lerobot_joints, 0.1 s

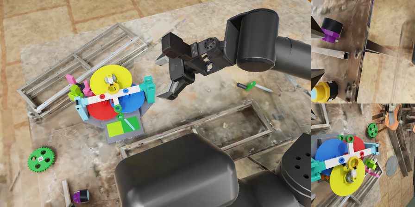R joints -81 -70 58 -134 -79 56 17, 401 -102 320, 33 66 -67, 94 -31 16, 104. L joints 82 54 44 -156 -83 -29 -48, 188 291 76, 47 -3 -88, -13 99 -11, 52. Camera 12 44 877, 48 -18 -86, -35 -94 0
{"right_j1.pos": -80.5, "right_j2.pos": -69.7, "right_j3.pos": 58.0, "right_j4.pos": -133.9, "right_j5.pos": -78.8, "right_j6.pos": 56.4, "right_j7.pos": 17.1, "right_grip.pos": 98, "left_j1.pos": 82.2, "left_j2.pos": 54.2, "left_j3.pos": 44.4, "left_j4.pos": -156.2, "left_j5.pos": -83.0, "left_j6.pos": -28.9, "left_j7.pos": -47.9, "left_grip.pos": 49}

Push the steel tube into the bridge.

{"right_j1.pos": -78.6, "right_j2.pos": -72.7, "right_j3.pos": 56.9, "right_j4.pos": -134.6, "right_j5.pos": -84.4, "right_j6.pos": 53.9, "right_j7.pos": 12.7, "right_grip.pos": 99, "left_j1.pos": 83.4, "left_j2.pos": 54.2, "left_j3.pos": 42.1, "left_j4.pos": -156.6, "left_j5.pos": -89.8, "left_j6.pos": -29.7, "left_j7.pos": -46.3, "left_grip.pos": 48}
